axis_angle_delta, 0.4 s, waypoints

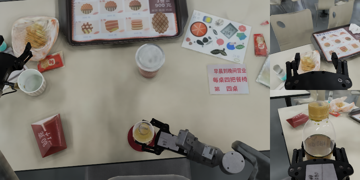R 231 -15 107, 39 91 -13, 92 -39 0, 55. L 466 321 244, 93 -28 -26, -29 -96 -2, 70. Camera 113 17 1078, 25 -1 -97, -5 -100 0

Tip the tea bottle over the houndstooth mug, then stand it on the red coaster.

right position: -0.1 0.1 -0.8; rotation: 0.82 -0.33 0.47 0.3; gripper: 4.4
